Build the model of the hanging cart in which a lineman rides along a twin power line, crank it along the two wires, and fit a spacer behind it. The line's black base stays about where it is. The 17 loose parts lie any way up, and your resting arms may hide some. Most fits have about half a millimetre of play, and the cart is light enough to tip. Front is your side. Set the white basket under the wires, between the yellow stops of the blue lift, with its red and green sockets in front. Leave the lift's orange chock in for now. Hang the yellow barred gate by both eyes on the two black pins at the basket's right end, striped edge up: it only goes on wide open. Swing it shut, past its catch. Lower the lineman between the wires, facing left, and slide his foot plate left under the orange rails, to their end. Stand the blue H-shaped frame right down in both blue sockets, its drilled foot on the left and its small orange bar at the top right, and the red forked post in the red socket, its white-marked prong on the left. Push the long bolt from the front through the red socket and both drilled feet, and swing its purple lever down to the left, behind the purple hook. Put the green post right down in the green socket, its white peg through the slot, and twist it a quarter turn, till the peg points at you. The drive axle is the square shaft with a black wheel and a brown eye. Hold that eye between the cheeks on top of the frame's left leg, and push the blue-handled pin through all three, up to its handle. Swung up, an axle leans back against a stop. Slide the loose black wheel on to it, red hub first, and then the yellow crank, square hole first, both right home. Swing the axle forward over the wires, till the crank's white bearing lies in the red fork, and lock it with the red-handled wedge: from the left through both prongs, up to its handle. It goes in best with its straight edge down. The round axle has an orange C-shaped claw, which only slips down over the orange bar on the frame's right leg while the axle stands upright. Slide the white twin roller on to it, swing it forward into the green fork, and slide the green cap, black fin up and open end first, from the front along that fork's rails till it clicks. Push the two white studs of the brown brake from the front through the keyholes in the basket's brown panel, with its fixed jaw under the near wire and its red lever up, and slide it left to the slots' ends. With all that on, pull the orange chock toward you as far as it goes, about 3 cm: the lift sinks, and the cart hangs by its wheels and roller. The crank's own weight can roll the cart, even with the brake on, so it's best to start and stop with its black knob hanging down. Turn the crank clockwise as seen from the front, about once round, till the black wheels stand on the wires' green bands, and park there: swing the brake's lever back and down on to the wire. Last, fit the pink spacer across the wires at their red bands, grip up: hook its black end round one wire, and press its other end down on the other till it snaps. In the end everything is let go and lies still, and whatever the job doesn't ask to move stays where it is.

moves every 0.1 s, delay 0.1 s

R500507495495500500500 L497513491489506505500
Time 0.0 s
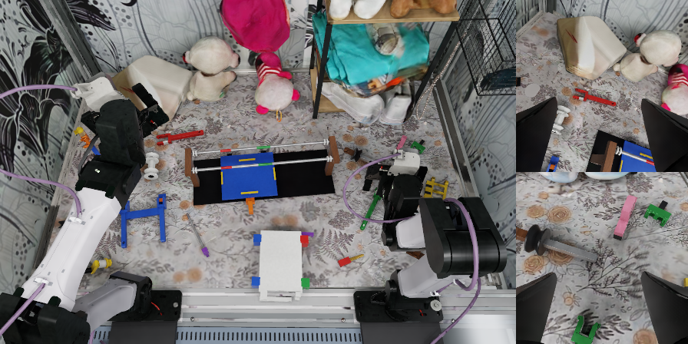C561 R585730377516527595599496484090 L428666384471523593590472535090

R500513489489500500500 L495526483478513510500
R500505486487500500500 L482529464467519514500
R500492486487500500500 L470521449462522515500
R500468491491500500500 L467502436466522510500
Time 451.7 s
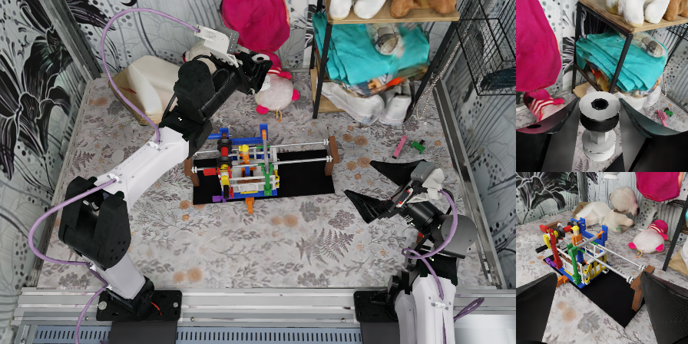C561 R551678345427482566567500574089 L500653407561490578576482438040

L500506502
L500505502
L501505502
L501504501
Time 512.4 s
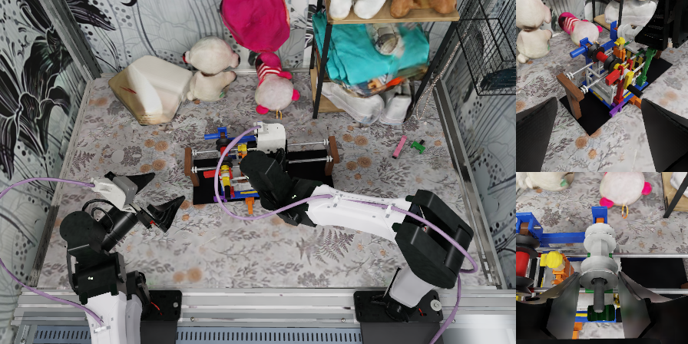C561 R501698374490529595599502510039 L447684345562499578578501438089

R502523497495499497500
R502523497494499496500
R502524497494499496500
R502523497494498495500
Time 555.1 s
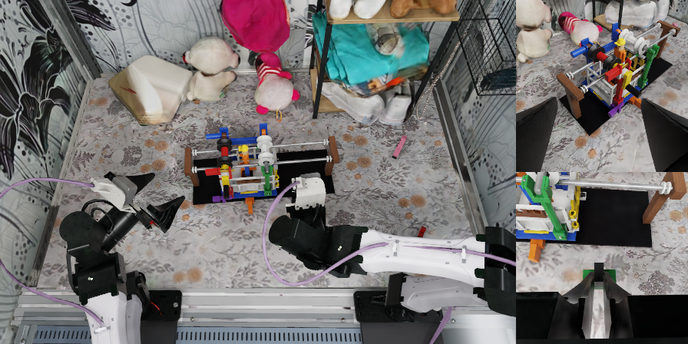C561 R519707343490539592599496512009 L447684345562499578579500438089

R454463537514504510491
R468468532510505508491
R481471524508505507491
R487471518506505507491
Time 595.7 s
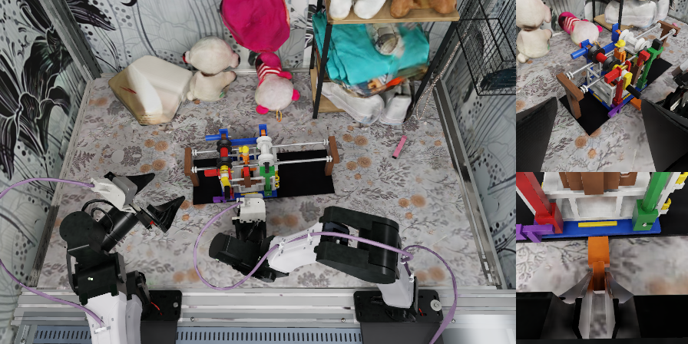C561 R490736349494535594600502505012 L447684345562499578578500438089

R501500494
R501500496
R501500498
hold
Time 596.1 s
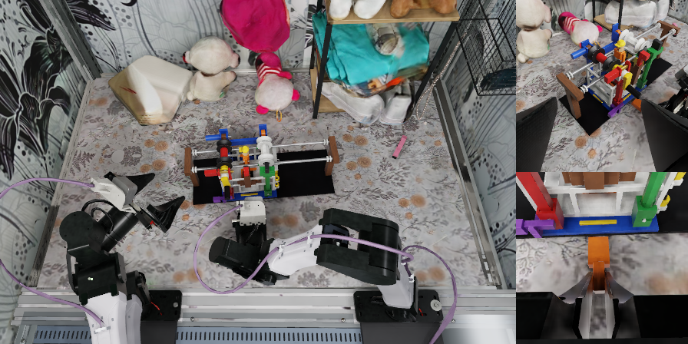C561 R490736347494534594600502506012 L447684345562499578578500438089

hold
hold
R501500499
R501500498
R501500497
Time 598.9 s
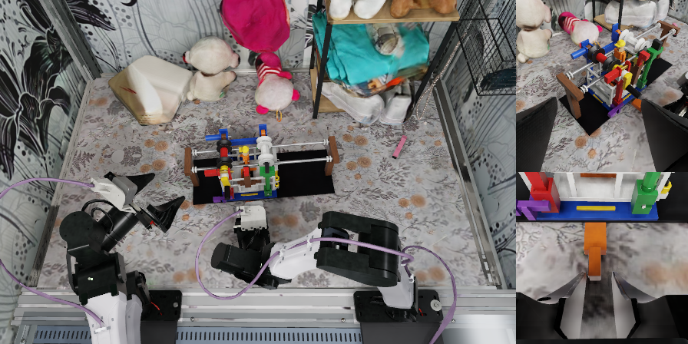C561 R491739344492536593600499509028 L447684345562499578578501438089

R504488498502503500500 L499495491494510512500
R507487493501503498500 L494485490492512514500
R507485489502503498500 L488474492492511511500
R506483487502502499500 L487471492493512506500
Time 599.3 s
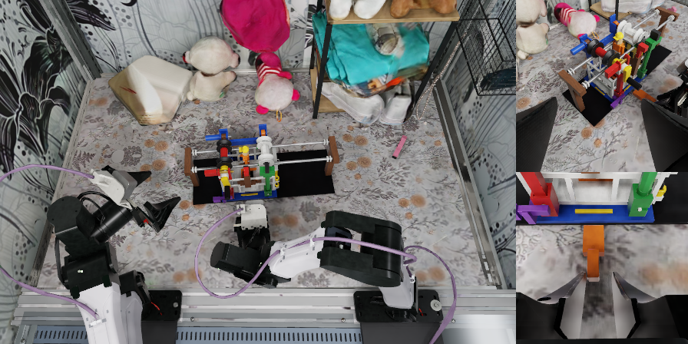C561 R492737344494537593600499507028 L445680344565510575575506434089

R506484485502501498500 L487477493494509501500
R508484485502501497500 L487482494495507497500
R504479489501502495500 L492489494496504495500
R500474492500501493500 L496492494497502494500
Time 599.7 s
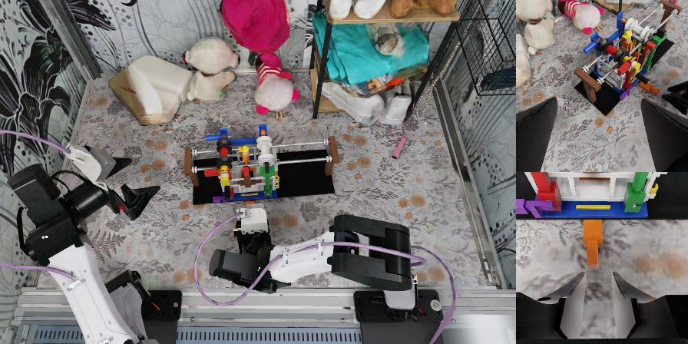C561 R493733339494538592600498508028 L437671346566518573573505432089

R489461502498501493500 L503495493498503495500
R483451510496501494500 L506495493499503496500
R475449517496501498500 L507492494501503497500
R473455522496500501500 L507492494502503497500
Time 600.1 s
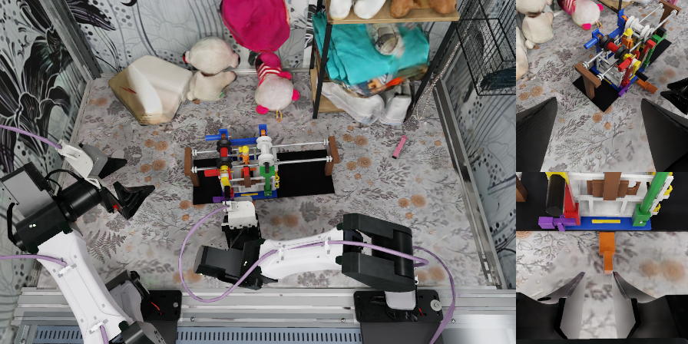C561 R486720340495539592600498507028 L435671346566519572574501432089

R481474521497500498500 L506493495502503497500
R486490517497499496500 L506494496501503497500
R490504511497498493500 L505494496501502497500
R493513507497498492500 L504494497
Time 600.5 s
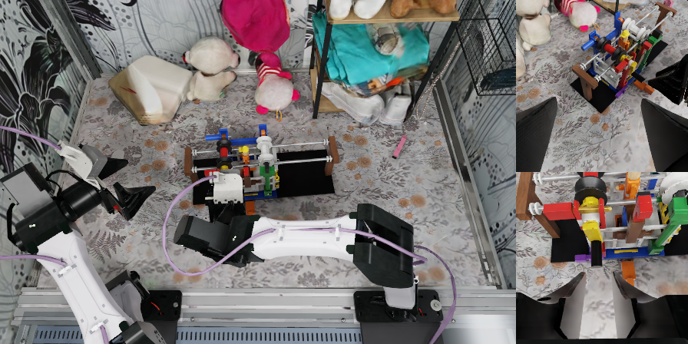C561 R478706346493539592600506505028 L436671345568517571573500431089

R497518504497498492500 L502496498
R499517502498499493500
R499514501498499494500
R499514501498499494500
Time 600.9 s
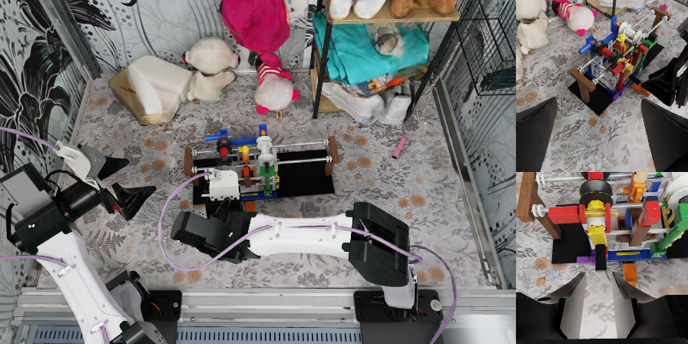C561 R477706347494540592600504505028 L437670345569516571572499430089

R499514501498499494500
R499514501498499495500
R500513501498499495500
R500508501499499497500
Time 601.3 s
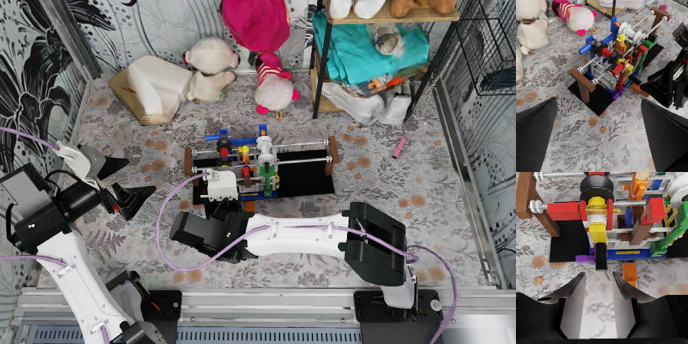C561 R477709348494541591600501506028 L437669345569516571572499430089

R500502501
R500499500
hold
hold
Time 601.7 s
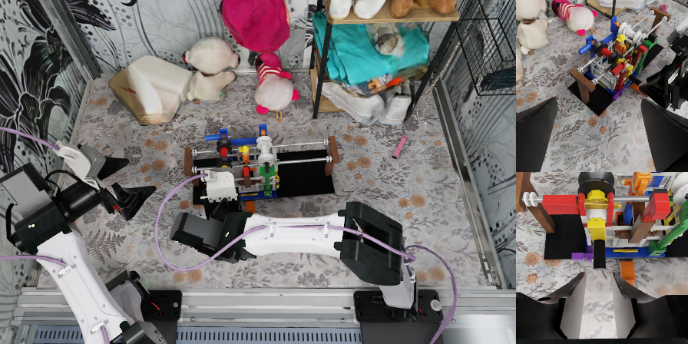C561 R477710348495542591600498507028 L437669345569516571572499430089

R497500505
R496501510500500502500
R496504516
R496508521
R497510518500501501500
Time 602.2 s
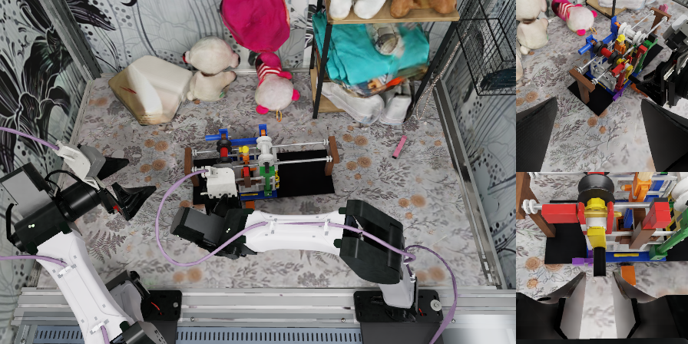C561 R477710351495542591600499506028 L437669345569516571572499430089

R499511512499500499500
R499509505
R498506501
R498504500
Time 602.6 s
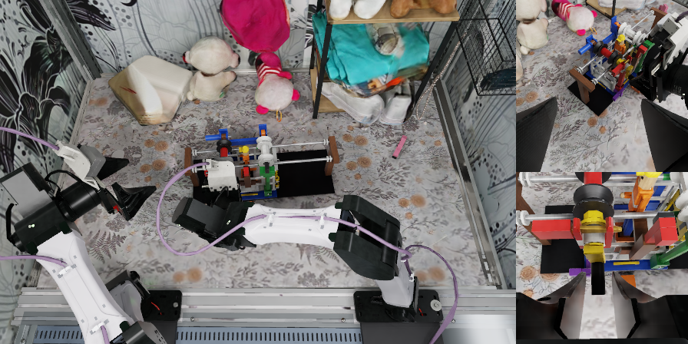C561 R477712355496542590600498505028 L437669345569516571572499430089

R498504500
R499504500500500501494
R499504500500500501494
R499504500500500501488
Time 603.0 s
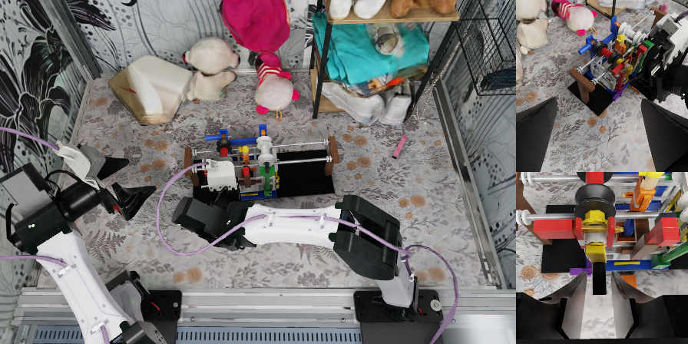C561 R476712355495542590600499506022 L437669345569516571572499430089

R500504500500500500488
R501504500500500499489
R502504499500500499492
R502504499500500499495
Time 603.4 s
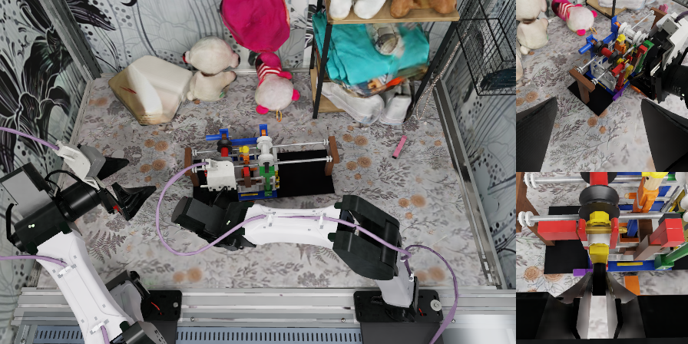C561 R476712355495542591600500506014 L437669345569516571572499430089

R502504499500500499495
R503503499500500499504
R503503499
R503503499
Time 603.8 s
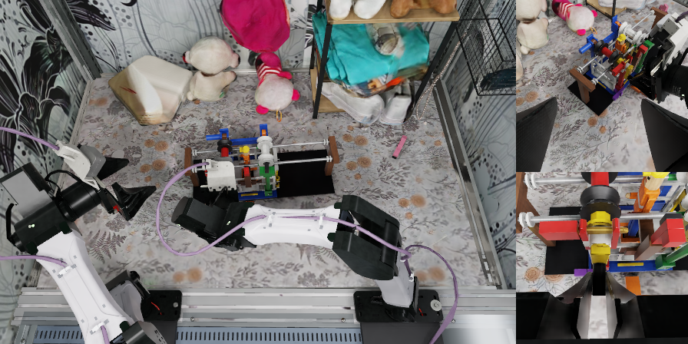C561 R476712355495541591600501505014 L436670345569516571572499431089

R502503499
R502502499
R502502499
R502502499
R502502499
R502502499
R502502499
R501502498
R501501499
R501501499
R501501499
R501501499
hold
R498500499
R496499500499499501500
R495494499
R494488498
R495483499
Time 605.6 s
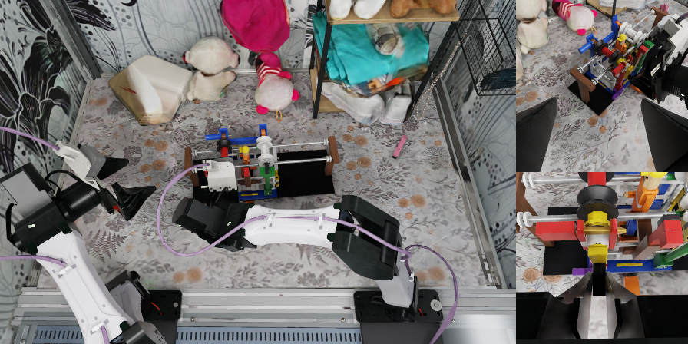C561 R476712355495541591600500505014 L436670345569516571572499431089

R496477500
R499473501
R501469501501500503500
R504466502502500504500
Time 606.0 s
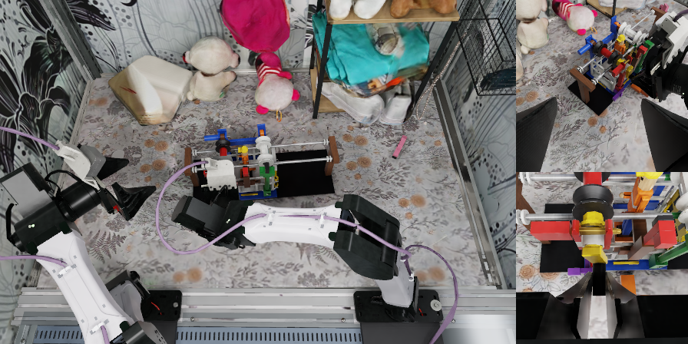C561 R477712355496544590600497506014 L436670345569516571572499431089

R507462502502500505500
R510461503503500505500
R513460504504501506500
R515463504505501506500
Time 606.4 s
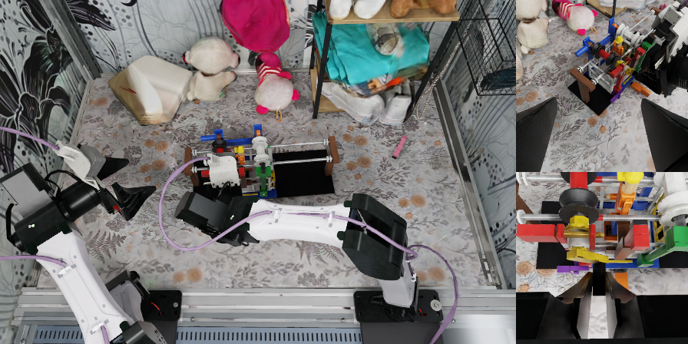C561 R479709355495546588600496508014 L436670345569516571572499431089

R518466505505502505500
R519470505505502505500
R518470505505502505500
R518470505506502506500
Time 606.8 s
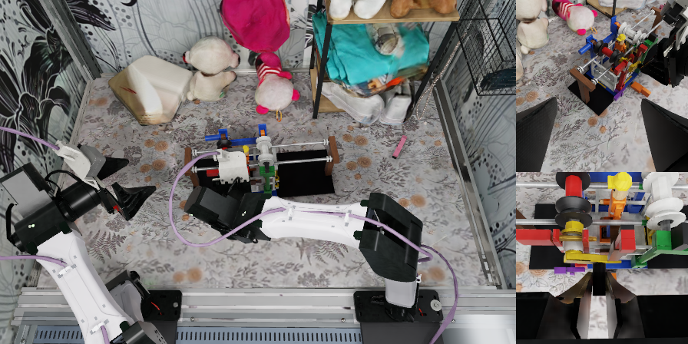C561 R485707355495547588600496508014 L436670345569516571572499431089

R517470505506501507500
R516472505506501507500
R515473505506501507500
R514475505507501507500
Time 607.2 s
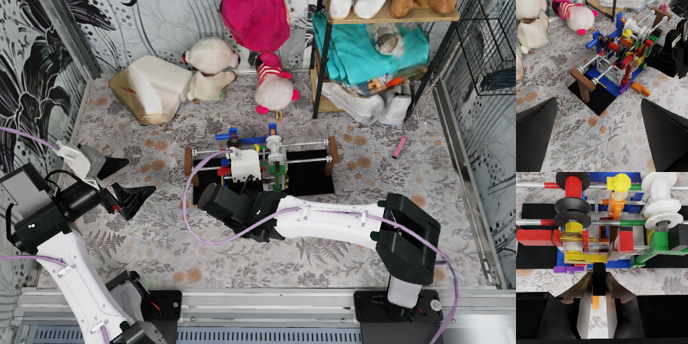C561 R491706355495548588600496508014 L436670345569516571572499431089

R514477505507502507500
R514479505507502507500
R513480505506502507500
R510481505506502506500
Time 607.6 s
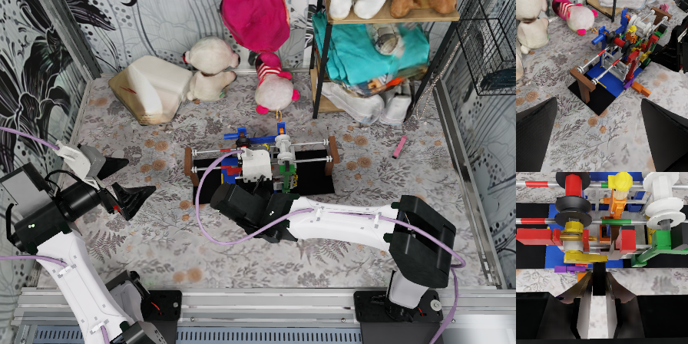C561 R497707356495547588600496507014 L436670345569516571572499431089

R507480504506502506500
R502479504506501506500
R500478504506501506500
R499477504506501506500
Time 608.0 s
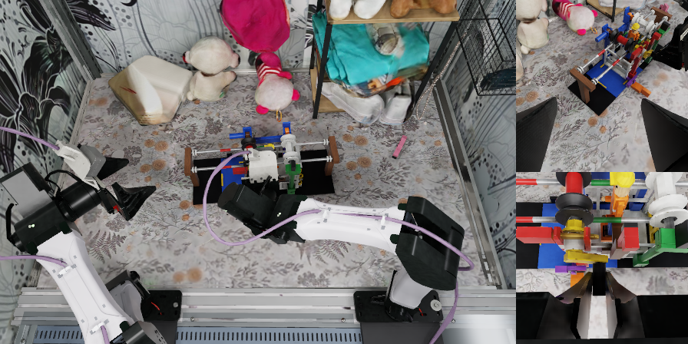C561 R499708356495547588600496507014 L436670345569516571572499431089

R499477504506502505500
R499477504506502506500
R499477504506502506500
R499478504505502505500
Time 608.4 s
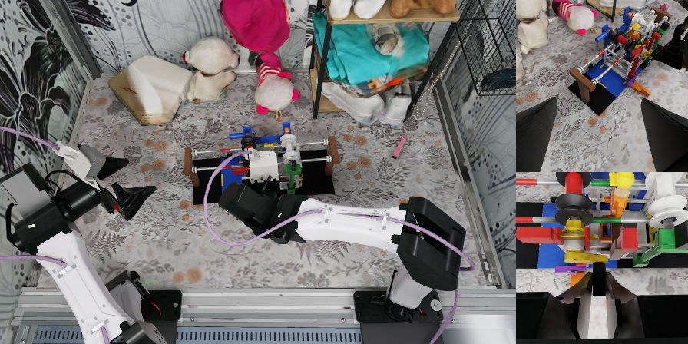C561 R500707356494547588600497508014 L436670345569516571572499431089

R498482504505502504500
R499489503504502503500
R499492504503502502500
R499492504503502502500
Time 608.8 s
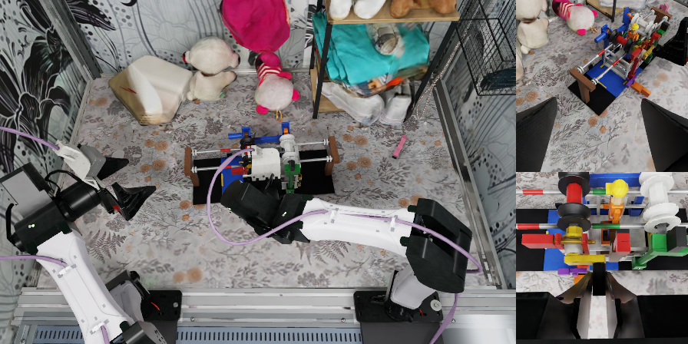C561 R500704356493545589600500508014 L436670345569516571572499431089

R499493504503502502500
R498493503503502502500
R498493503503502502500
R499494503502502502500
R499495504
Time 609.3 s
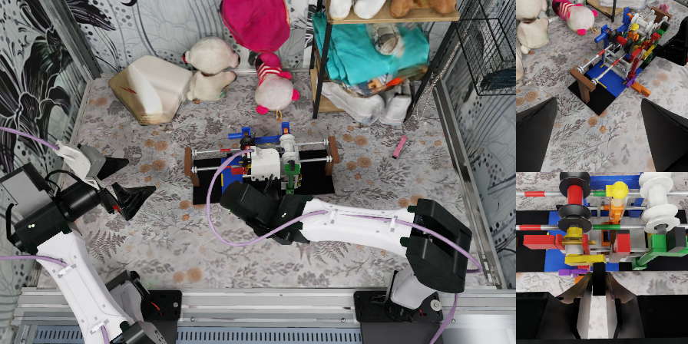C561 R499704356493544590600500508014 L436670345569516571572499431089

R499495503
R499495503
R499496503
R500497503
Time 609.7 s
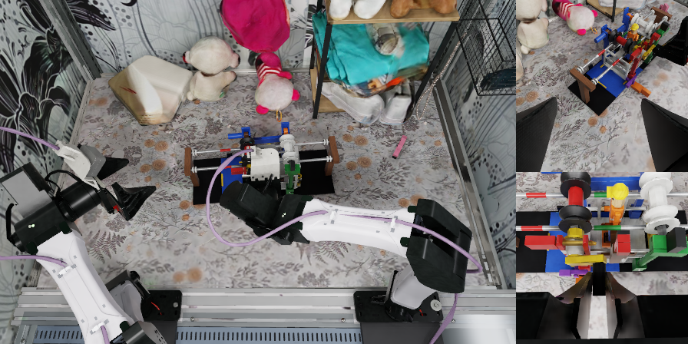C561 R499703356493544590600500508014 L436670345569516571572499431089

R501498503
R501499503
R501499503
R501499503
R501499503
R500499503
R500499502
R500499502
R500499502
R501500502
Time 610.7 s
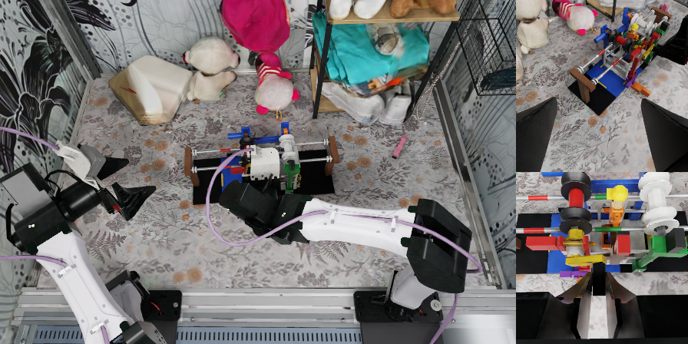C561 R499702356493543590600501507014 L436670345569516571572499431089

hold
hold
hold
hold
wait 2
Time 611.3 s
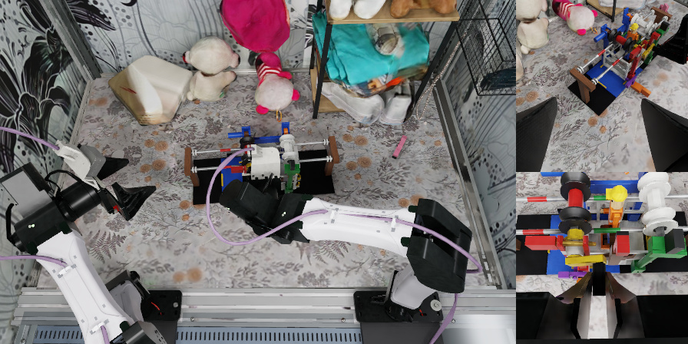C561 R499702356493543590600501507014 L436670345569516571572499431089

hold
R497501502501499501500
R495501504502498502500
R498505504503497501500
R502510504502497500500
R509518501501497497500
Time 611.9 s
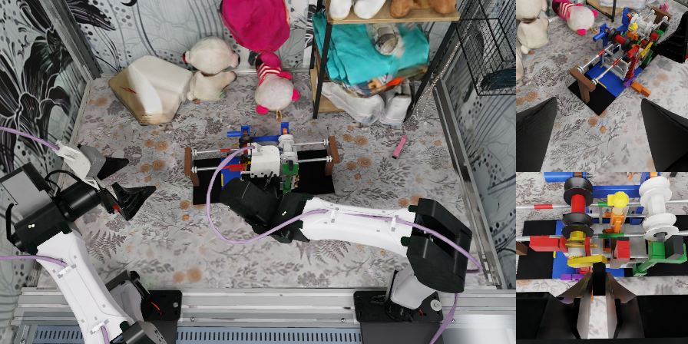C561 R498701358492540591600504507014 L436670345569516571572499431089

R512521500499497497500
R511520499499497498500
R509518498499497499500
R507520494498496498500
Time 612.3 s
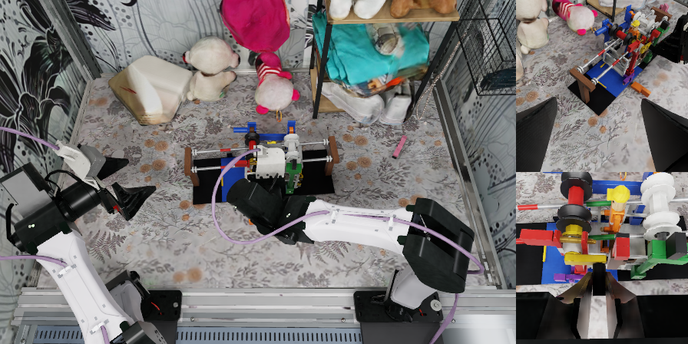C561 R501705360494539592600504505014 L436670345569516571572499431089

R506525490496494495500
R502525488496494494500
R498525487495494493500
R497524487495494492500
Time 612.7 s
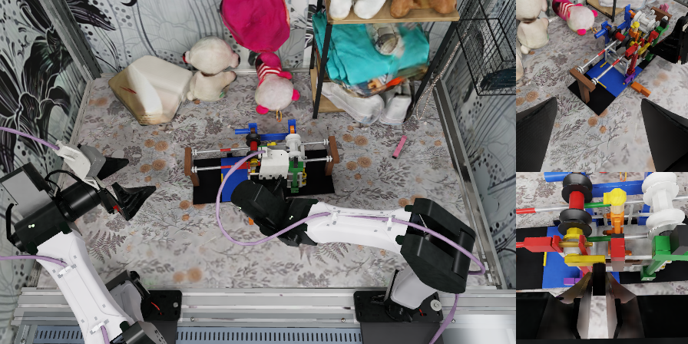C561 R502706361494537593600507504014 L436670345569516571572499431089

R495524487495494492500
R496524487495494492500
R496523487494494492500
R496522487494493493500
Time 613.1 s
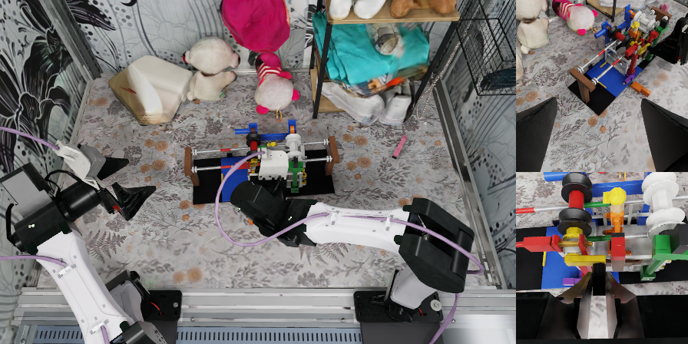C561 R502707361494536593600506504014 L436670345569516571572499431089

R496522487494493493500
R496522487494493493500
R496522487494493493500
R496522487494494493500
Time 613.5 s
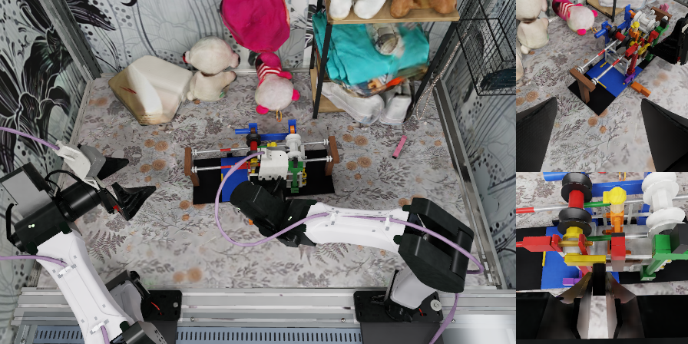C561 R501707361494536593600506504014 L436670345569516571572499431089

R496520488494494493500
R498517489495494494500
R499513490495495496500
R500510491496495497500
